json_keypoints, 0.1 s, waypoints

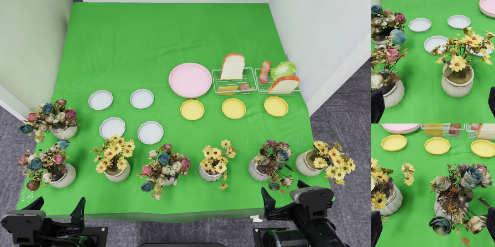R 132 -286 247, 81 12 -57, 15 -99 1, 100. L 112 304 257, 87 -1 -49, -4 -100 -5, 100. Camera 12 -13 855, 47 -2 -88, -3 -100 1
{"right": {"points": [34.0, -299.4, 315.5, 123.0, -226.3, 246.9, 140.5, -344.8, 247.8]}, "left": {"points": [7.4, 304.8, 314.9, 110.1, 244.0, 253.7, 114.4, 363.6, 259.3]}}

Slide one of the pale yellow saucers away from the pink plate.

{"right": {"points": [109.1, -291.3, 322.1, 193.0, -218.4, 247.0, 211.0, -336.9, 247.7]}}
